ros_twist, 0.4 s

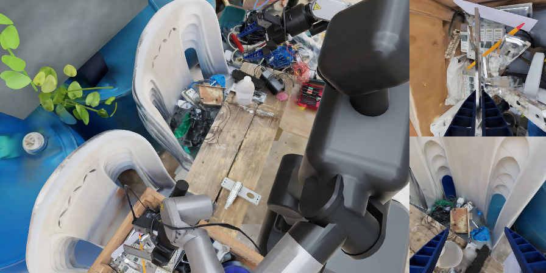R 340 -352 237, 74 39 -55, 46 -89 0, 90. L 347 413 150, 16 46 -87, -6 -88 -47, 7. Camera 196 433 1295, 14 -36 -92, -94 -35 0

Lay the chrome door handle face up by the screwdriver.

right_twist: {linear: {x: -0.007, y: 0.050, z: 0.027}, angular: {x: 0.01, y: -0.01, z: 0.06}}
right_gripper: {position: 0.080}
left_twist: {linear: {x: 0.001, y: -0.007, z: 0.029}, angular: {x: 0.00, y: 0.00, z: 0.00}}
left_gripper: {position: 0.000}
